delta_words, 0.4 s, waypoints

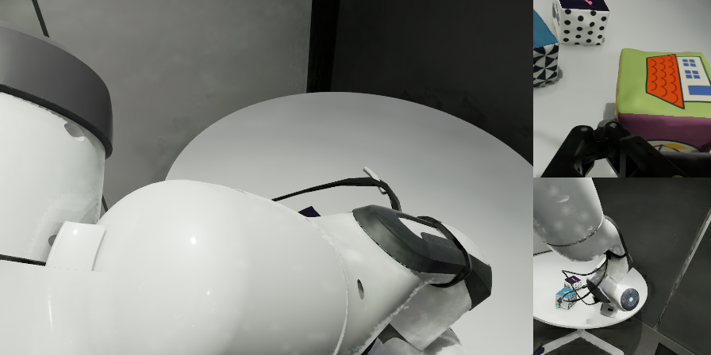R 210 621 431, 10 57 81, 93 -35 13, 71. Camera 747, 0 65 76, 100 0 0

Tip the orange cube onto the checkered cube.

R left 36 up 34 away 37 tipnear 10 ccw 16 tipright 13 close 40
